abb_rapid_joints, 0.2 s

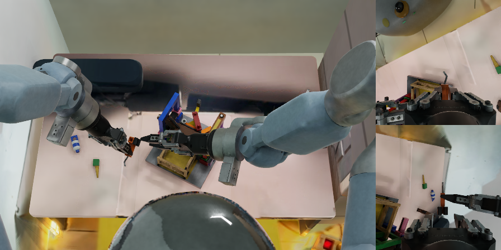R joints 35 70 -127 91 -7 -7 42, 477 49 154, 32 84 -43, -1 46 89, 40. L joints -51 -75 132 -80 44 -31 -26, 465 103 131, -14 -38 -91, 48 78 -40, 14. Camera 5 8 1215, 43 -5 -90, -11 -99 0
T_ROB_R: MoveAbsJ [34.9,69.8,-127.1,91.1,-6.7,-6.6,41.6], vmax, fine, tool0;
T_ROB_R: g_MoveTo 40.5;
T_ROB_L: MoveAbsJ [-50.5,-74.7,132.1,-79.8,44.4,-30.8,-26.5], vmax, fine, tool0;
T_ROB_L: g_MoveTo 14.4;

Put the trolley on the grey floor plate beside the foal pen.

T_ROB_R: MoveAbsJ [33.4,71.3,-126.0,89.2,-5.9,-6.5,41.0], vmax, fine, tool0;
T_ROB_R: g_MoveTo 39.8;
T_ROB_L: g_MoveTo 0.0;
